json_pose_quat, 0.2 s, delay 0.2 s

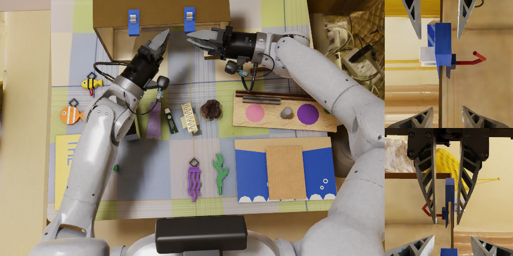R 510 -7 240, 23 97 1, 1 -1 100, 23. L 527 59 234, 83 -56 0, 0 0 -100, 19. Camera 91 11 1116, 22 -1 -98, -5 -100 0
{"right": {"position": [0.510, -0.007, 0.240], "rotation": [0.079, 0.084, 0.699, 0.706], "gripper": 0.023}, "left": {"position": [0.527, 0.059, 0.234], "rotation": [0.331, -0.334, 0.625, -0.623], "gripper": 0.019}}

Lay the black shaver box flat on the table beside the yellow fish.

{"right": {"position": [0.490, -0.013, 0.261], "rotation": [0.079, 0.087, 0.699, 0.706], "gripper": 0.024}, "left": {"position": [0.504, 0.072, 0.261], "rotation": [0.335, -0.335, 0.621, -0.624], "gripper": 0.020}}
